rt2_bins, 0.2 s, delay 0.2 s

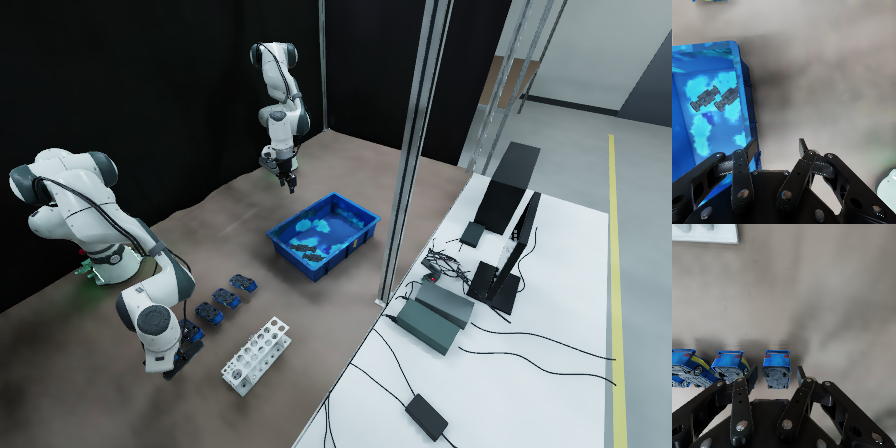R 532 -611 63, -37 -1 -93, 2 -100 0, 66. L 367 152 213, 0 0 -100, -97 23 0, 70. Camera 1220 -664 1020, -43 61 -67, 82 58 0

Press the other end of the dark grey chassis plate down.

0 128 128 149 128 128 128 64 128 128 128 128 128 128 52
